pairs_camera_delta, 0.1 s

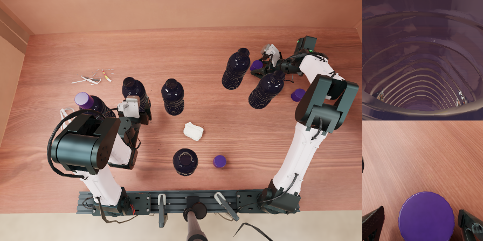R 333 -234 874, -64 -18 75, 55 -79 27, 74. L -167 -78 778, 8 -84 53, 100 7 -4, 75. Camera 787, -2 -31 -95

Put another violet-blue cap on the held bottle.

R: position x=-1 y=-1 z=+4 rotation rx=+0.0 ry=+0.5 rz=+0.4 grip=-9 | L: position x=+0 y=+0 z=+0 grip=-6
